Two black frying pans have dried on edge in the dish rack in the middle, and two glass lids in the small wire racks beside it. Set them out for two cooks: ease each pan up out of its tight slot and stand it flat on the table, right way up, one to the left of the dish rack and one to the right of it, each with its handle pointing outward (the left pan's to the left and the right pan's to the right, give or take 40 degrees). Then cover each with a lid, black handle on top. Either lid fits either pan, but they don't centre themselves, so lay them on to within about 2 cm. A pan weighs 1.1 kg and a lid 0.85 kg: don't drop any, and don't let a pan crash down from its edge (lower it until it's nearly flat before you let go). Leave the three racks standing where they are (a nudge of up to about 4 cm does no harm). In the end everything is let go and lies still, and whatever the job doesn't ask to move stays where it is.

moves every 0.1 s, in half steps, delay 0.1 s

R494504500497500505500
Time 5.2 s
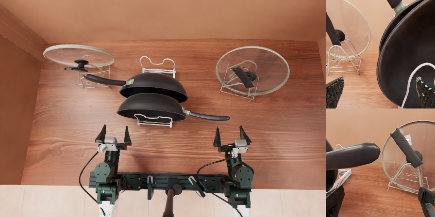C577 R559703275486495599599497514091 L443701276507505600600502493092

R487506499497498511500
R474510497494498524500
R465512495491500536500
R465510495490504546493
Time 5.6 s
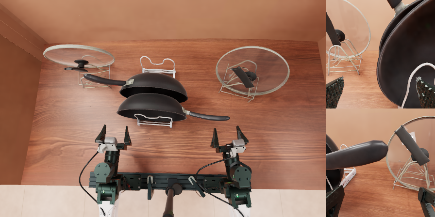C577 R552704275481497598598506520091 L443701276507505600600502493092

R477506498491512550493
R486502502492516554493
R489498505492518556500
R489498507492520556495
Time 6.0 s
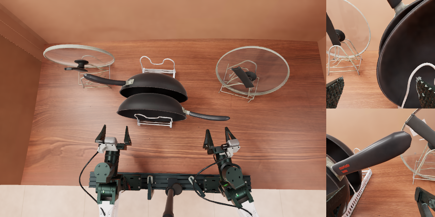C577 R545704274481496598593530520082 L443701276507505600600502493092

R486498508492518556500
R485496506494520555495
R485494506496520555500
R485494504496520555495
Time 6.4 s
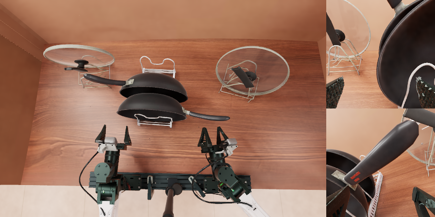C577 R538703275486494599582555515076 L443701276507505600600502493092

R485492504498520554500
R482488503499518556495
R480486501501518556500
R475478501503518557495
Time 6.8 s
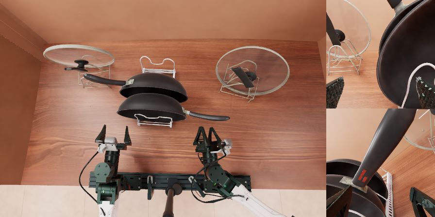C577 R533705275493493600567574510070 L443701276507505600600502493092

R471474502503518557500
R470476504503518557495
R468478505504518559500
R475480515505514548500
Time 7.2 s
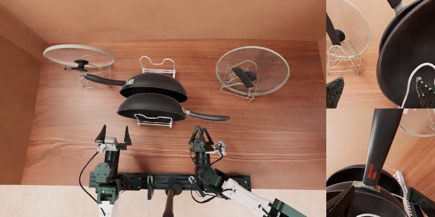C577 R527704276502492600547588506064 L443701276507505600600502493092

R483484521504512538500
R488480524504508530500
R490480523504506522500
R494480522505504517500
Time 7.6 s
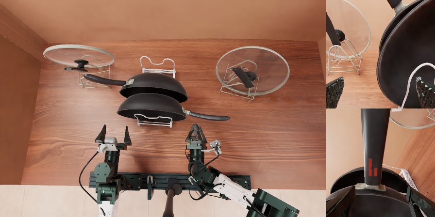C577 R525704278506493600536593505064 L443701276507505600600502493092

R494480522503502512500
R494482522505500509500
R490480523505498509500
R487482520504498505500
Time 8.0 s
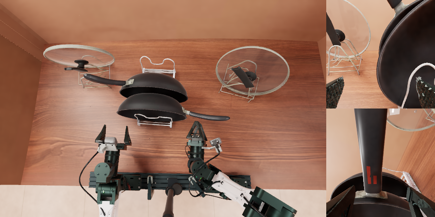C577 R526704281510493599532595504064 L443701276507505600600502493092

R485480514504496505500
R486482510504496505500
R488484509504498505500
R490484509504498505500
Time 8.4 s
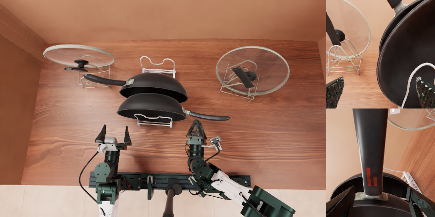C577 R526703282509492599532595504064 L443701276507505600600502493092

R490482509504498505500
R489480507504498505500
R489480507504498507500
R491480506504500507500
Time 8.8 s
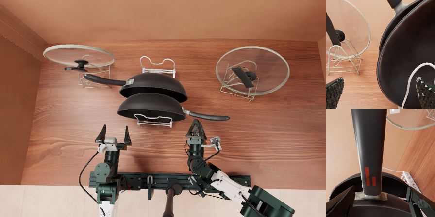C577 R526704282509493599532595504064 L443701276507505600600502493092

R491480506504500505500
R489480507504498505500
R491480506504500505500
R491480506504500505500
R491480506504500505500
R491480506504498505500
R491482506504500505500
R493484504504498505500
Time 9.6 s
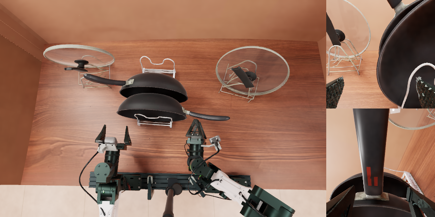C577 R525703282509492599532595504064 L443701276507505600600502493092

R495486504
R495486504
R495486504
R495486504
R495486504
R495486504
R495488504
R497490503
R499494502
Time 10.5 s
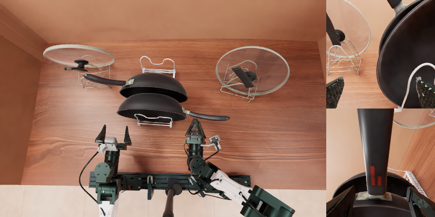C577 R524702283508492599531595505064 L443701276507505600600502493092

R501494502
R500494500
R500494500
R500494500
R500494500
R500496500
R500496500
R500496500
R500496500
R500496500
R499494519502502501500
R501492533
R496496538
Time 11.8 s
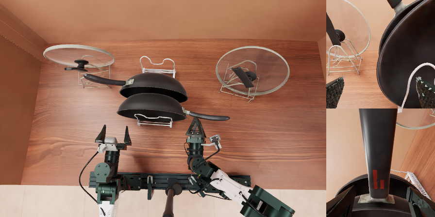C577 R525701285511491599529596506064 L443701276507505600600502493092

R492502533501498496500
R490502525
R491506521498498494500
R495504518
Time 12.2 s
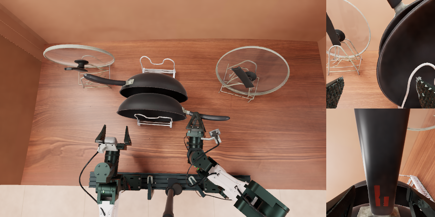C577 R525700290511490599528596507064 L443701276507505600600502493092

R495504520
R495506520500498494500
R495508518500498494500
R495510512498498494483
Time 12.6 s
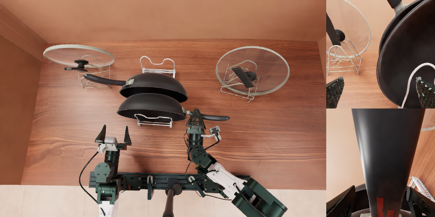C577 R525700293511489599528596507064 L443701276507505600600502493092

R495506505498500494483
R497502503498500494460
R497502503498500494460
R496502501498500494470
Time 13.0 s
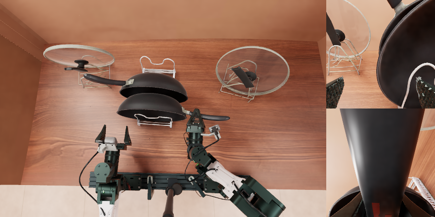C577 R525700293511489599529596507028 L443701276507505600600502493092

R496500501501500498473
R496500501501500498473
R496502501501500496473
hold
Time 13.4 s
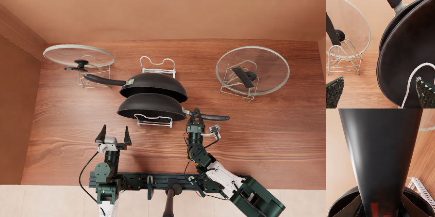C577 R525700293511489599529595507028 L443701276507505600600502493092

hold
hold
hold
hold
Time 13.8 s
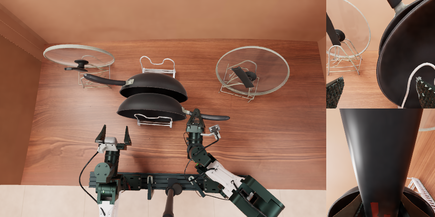C577 R525700294511489599529595507028 L443701276507505600600502493092

hold
hold
hold
R499482496508498512490
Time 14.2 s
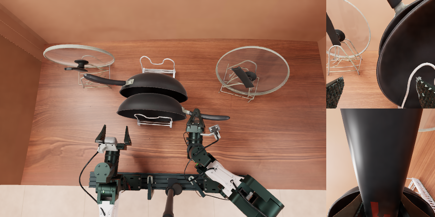C577 R525700294511489599529595508028 L443701276507505600600502493092

R502462493516498527490
R505446488521496540490
R508432483529494554490
R513418478533492570490
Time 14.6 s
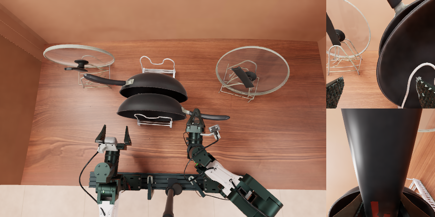C577 R525699293511486598531595510028 L443701276507505600600502493092

R517406477537490583490
R520402482535486598490
R525398487537484612490
R532390489539480626490
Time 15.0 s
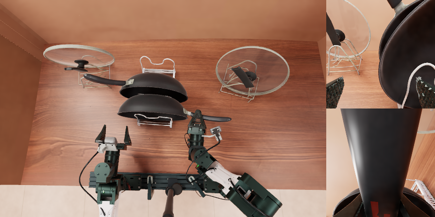C577 R527699292512485598527596511028 L443701276507505600600502493092

R536382488541478636490
R550374486546478637490
R562364485549476642490
R547358483551478635490
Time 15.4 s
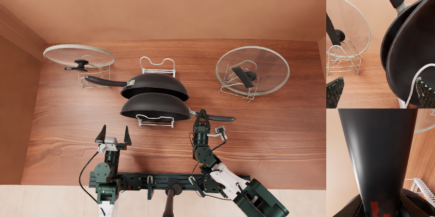C577 R532701293514491599513599508029 L443701276507505600600502493092

R530356481553482627490
R540366481551482612490
R563384481546484599490
R587396478542486584490
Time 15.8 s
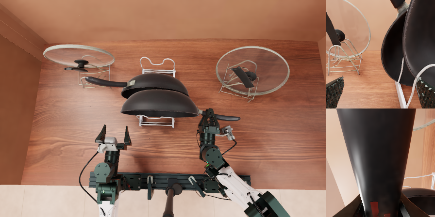C577 R538695293514487598486598515029 L443701276507505600600502493092

R593400475541486576490
R564396474542484571490
R556390477544484563490
R560386477544482556490
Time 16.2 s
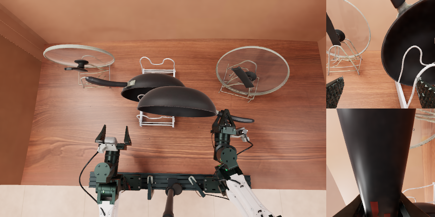C577 R554696292518491598479597513029 L443701276507505600600502493092

R544388478544484554490
R539384477545484550490
R544380480544486546490
R551376480542486540490
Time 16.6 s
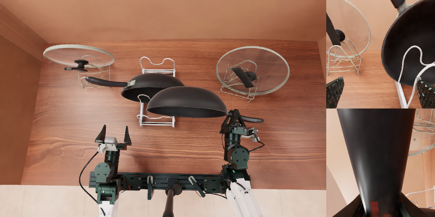C577 R564696292517492598477597511029 L443701276507505600600502493092

R547368481543488538490
R533358483545486535490
R512354484547484535490
R496348486549486536490
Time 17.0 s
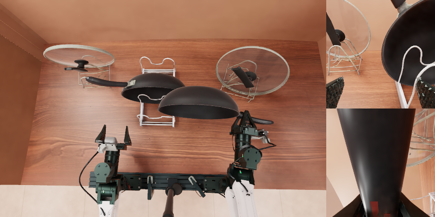C577 R574698291519497598477597508029 L443701276507505600600502493092

R486346487551484536490
R486348487551486536490
R491354488549490536490
R491356488549490536490
